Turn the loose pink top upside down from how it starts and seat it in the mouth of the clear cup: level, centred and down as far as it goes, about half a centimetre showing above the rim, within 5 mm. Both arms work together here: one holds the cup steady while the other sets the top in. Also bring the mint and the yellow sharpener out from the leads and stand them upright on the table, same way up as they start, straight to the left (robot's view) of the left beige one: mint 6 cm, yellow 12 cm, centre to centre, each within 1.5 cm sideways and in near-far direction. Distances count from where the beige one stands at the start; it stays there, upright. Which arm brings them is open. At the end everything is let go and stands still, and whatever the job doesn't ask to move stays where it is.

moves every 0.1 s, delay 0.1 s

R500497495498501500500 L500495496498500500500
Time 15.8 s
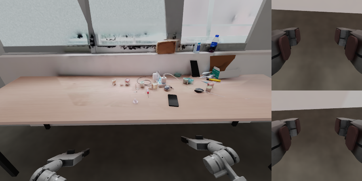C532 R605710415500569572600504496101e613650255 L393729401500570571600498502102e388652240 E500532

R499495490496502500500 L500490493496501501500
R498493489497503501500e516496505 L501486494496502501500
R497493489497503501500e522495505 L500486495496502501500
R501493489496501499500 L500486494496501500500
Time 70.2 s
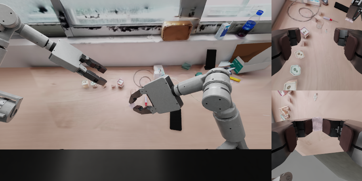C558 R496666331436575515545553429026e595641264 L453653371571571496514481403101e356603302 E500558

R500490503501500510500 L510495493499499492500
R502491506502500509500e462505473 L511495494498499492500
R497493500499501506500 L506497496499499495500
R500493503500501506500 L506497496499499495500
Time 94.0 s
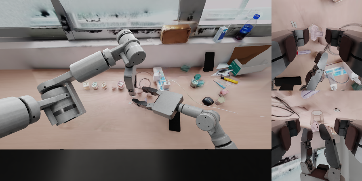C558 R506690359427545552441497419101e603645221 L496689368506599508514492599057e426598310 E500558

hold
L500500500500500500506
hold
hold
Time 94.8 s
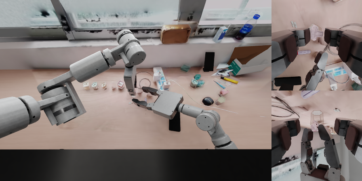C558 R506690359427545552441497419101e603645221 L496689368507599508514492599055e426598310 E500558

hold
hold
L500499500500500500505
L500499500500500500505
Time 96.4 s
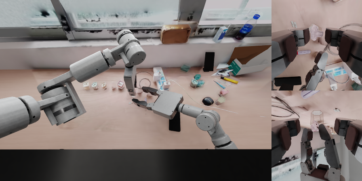C558 R506690359427545552441497419101e603645221 L496689368507599508514492599057e426598310 E500558

hold
hold
L500500500500500500506
hold
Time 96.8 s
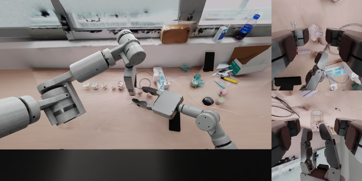C558 R506690359427545552441497419101e603645221 L496689368507599508514492599053e426598310 E500558

hold
L500499500500500500505
hold
hold
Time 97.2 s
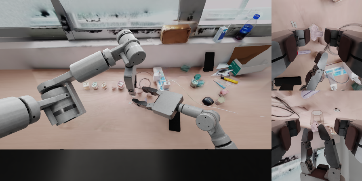C558 R506690359427545552441497419101e603645221 L496689368507599508514492599052e426598310 E500558

L500500500500500500506
hold
hold
L500499500500500500507
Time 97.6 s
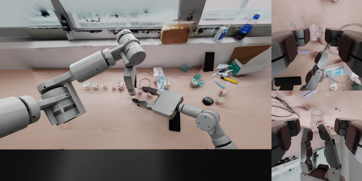C558 R506690359427545552441497419101e603645221 L496689368507599508514492599057e426598310 E500558

hold
hold
L500500500500500500507
hold
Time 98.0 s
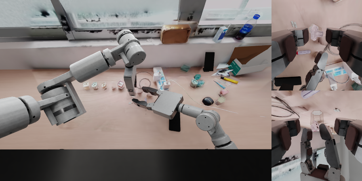C558 R506690359427545552441497419101e603645221 L496689368507599508514492599051e426598310 E500558

hold
L500499500500500500506
hold
hold
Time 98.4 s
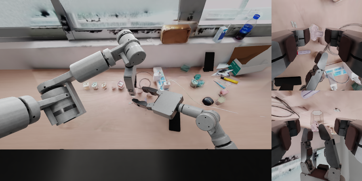C558 R506690359427545552441497419101e603645221 L496689368507599508514492599050e426598310 E500558

L500500500500500500508
hold
hold
L500499500500500500507
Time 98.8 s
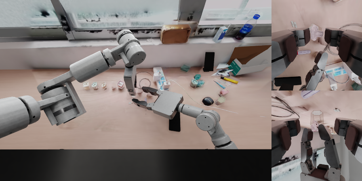C558 R506690359427545552441497419101e603645221 L496690368507599508514492599057e426598310 E500558

hold
hold
L500500500500500500507
hold
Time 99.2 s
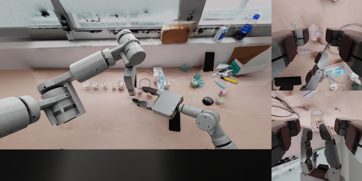C558 R506690359427545552441497419101e603645221 L496689368507599508514492599051e426598310 E500558

hold
L500499500500500500508
hold
hold
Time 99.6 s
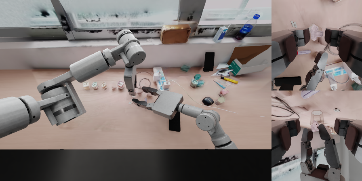C558 R506690359427545552441497419101e603645221 L496690368507599508514492599050e426598310 E500558

L500500500500500500509
hold
L500499500500500500494
hold
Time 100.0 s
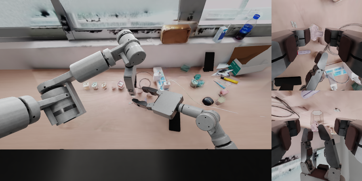C558 R506690359427545552441497419101e603645221 L496689368507599508514492599045e426598310 E500558

hold
L500500500500500500492
L500500500500500500495
L500500500500500500510
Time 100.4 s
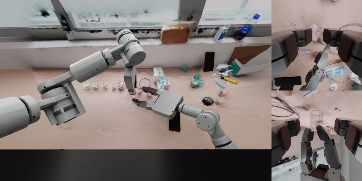C558 R506690359427545552441497419101e603645221 L496689368507599508514492599039e426598310 E500558

hold
L500501500
L500501500500500500495
hold
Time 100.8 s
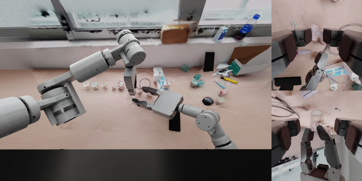C558 R506690359427545552441497419101e603645221 L496690368507599508514492599032e426598310 E500558

hold
hold
L500500500500500500496
Le502503497
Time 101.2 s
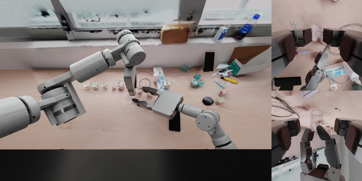C558 R506690359427545552441497419101e603645221 L496690368507599508514491599019e426598310 E500558

L500500500500500500509e502503497
hold
hold
L499500501500500500506
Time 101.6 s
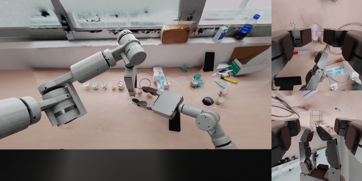C558 R506690359427545552441497419101e603645221 L497690368507599508514491599021e427599310 E500558

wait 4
L500500500
L500502500
L500502500
L500502501
L500502501
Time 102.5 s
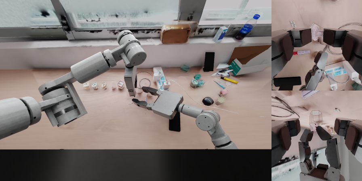C558 R506690359427545552441497419101e603645221 L497690369507599508514491599022e427599310 E500558

L500502500
L500502500
L500503500
L500502501
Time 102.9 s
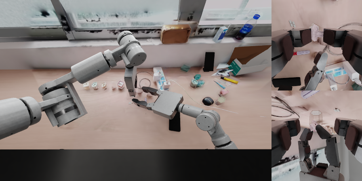C558 R506690359427545552441497419101e603645221 L497691369507599508514491599022e427599309 E500558

hold
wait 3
L499499500
L499497499
L500496499
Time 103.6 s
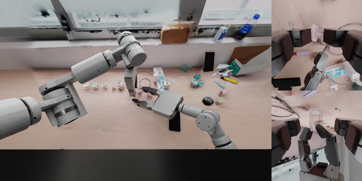C558 R506690359427545552441497419101e603645221 L497691369507599508514491599022e427599309 E500558

L500496500
L500497500
hold
hold
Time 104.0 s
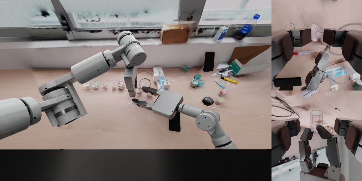C558 R506690359427545552441497419101e603645221 L497691368507599508514491599022e427599309 E500558

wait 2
L500496501
L500492500
L500488500
L501485501
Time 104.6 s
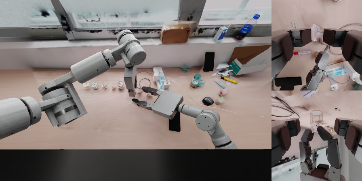C558 R506690359427545552441497419101e603645221 L496689368506600507514492599022e427598310 E500558

L501484501
L500489501
L500495500
hold
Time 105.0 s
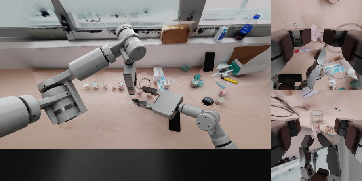C558 R506690359427545552441497419101e603645221 L496685368506600507514492599022e427597311 E500558

hold
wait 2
R504496497496502497500
R508493494492504493500
R505491496493503495500
